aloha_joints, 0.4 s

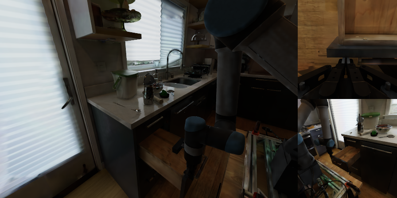R joints -173 -40 138 -184 -89 7, 332 181 -188, -8 0 -100, 0 -100 0, 1. Camera 231 582 351, 63 -69 -36, -74 -67 -2
[-3.015, -0.692, 2.408, -3.211, -1.560, 0.122, 0.02]

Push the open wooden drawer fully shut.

[-3.017, -0.671, 2.376, -3.281, -1.573, 0.120, 0.00]
